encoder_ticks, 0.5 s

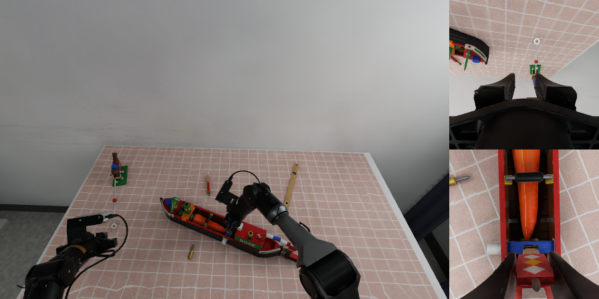R joints 29 110 -90 14 57 -45, 370 -40 126, 14 31 -94, 93 -38 1, 25. L joints 14 51 -41 -5 41 4, 253 342 216, 67 12 -73, -18 98 0, 29. Camera -43 -37 890, 70 2 -71, 3 -100 0
2382,3300,1024,2202,2698,1540,25,2210,2624,1579,1996,2519,2095,29

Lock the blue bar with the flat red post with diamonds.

2378,3303,1031,2208,2690,1533,0,2210,2624,1579,1997,2518,2095,30
